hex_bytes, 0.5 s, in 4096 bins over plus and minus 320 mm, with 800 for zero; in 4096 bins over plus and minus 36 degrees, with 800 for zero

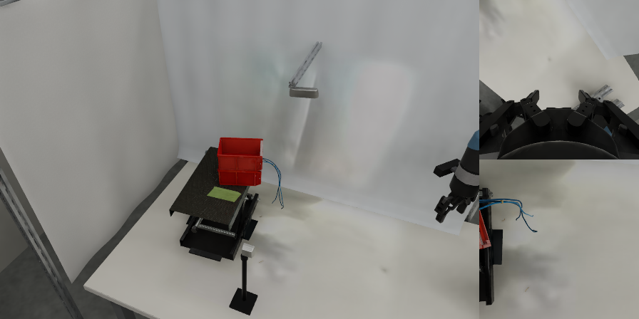R 653 854 777, -1 100 -2, 91 1 42, 85. Camera 1218, 0 63 78, 100 1 0

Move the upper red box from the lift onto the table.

9CE6D673990B94F672005
